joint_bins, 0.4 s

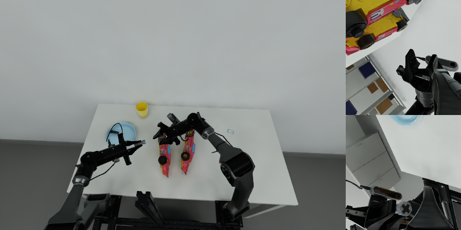R joints 33 106 -83 54 61 24, 278 56 218, -13 76 -64, -32 -64 -70, 37. L joints 6 55 -29 -80 54 -40, 235 144 246, 56 -75 -34, 76 30 58, 14. Camera -134 -39 1023, 57 3 -82, 5 -100 -1

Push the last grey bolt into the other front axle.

120 122 152 178 138 121 98 126 121 135 116 128 131 0
